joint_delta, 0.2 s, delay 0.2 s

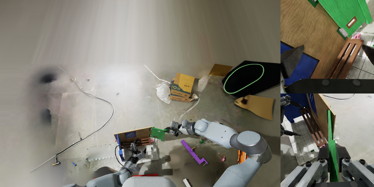R joints 29 45 -112 82 69 13 -26, 496 -133 252, 18 68 -71, 97 -24 2, 12. L joints 51 -54 45 -86 -3 9 -36, 435 26 142, 85 -39 -37, -53 -57 -62, 100. Camera 41 14 1564, 50 2 -87, 1 -100 -2

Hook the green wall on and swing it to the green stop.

R503472497568513472583488 L500500500500500500500501
